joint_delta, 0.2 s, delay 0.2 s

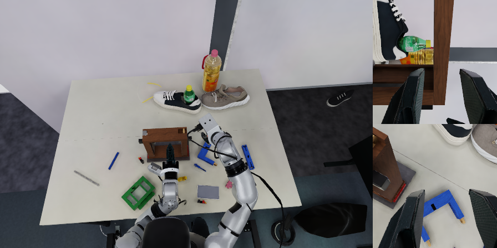R joints -105 -58 64 30 71 71 16, 421 -148 248, 66 21 -72, 48 -86 19, 40. L joints -36 -2 -42 -10 -68 -48 48, 367 4 218, 100 1 2, -2 0 100, 32. Camera 36 -40 1035, 47 -3 -88, -5 -100 1

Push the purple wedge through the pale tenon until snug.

R641380474393538399486499 L500500500500500500500501
